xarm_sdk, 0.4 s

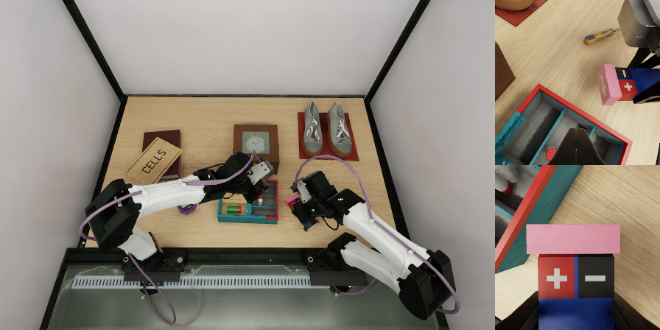R 156 -189 85, 27 28 -92, 51 -85 -11, 42. L 208 -68 150, 22 -73 -65, -87 -45 20, 2. Camera -179 -1 961, 50 -1 -86, 0 -100 1
right.set_servo_cartesian([156.0, -189.4, 84.6, -173.3, -22.1, 28.3])
right.set_gripper_position(387)
left.set_servo_cartesian([208.5, -68.3, 150.2, 162.6, -47.3, -49.7])
left.set_gripper_position(21)

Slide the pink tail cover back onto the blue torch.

right.set_servo_cartesian([163.3, -182.9, 97.9, -173.0, -25.3, 29.3])
right.set_gripper_position(0)
left.set_servo_cartesian([188.9, -93.9, 116.0, 174.4, -52.9, -61.9])
left.set_gripper_position(0)
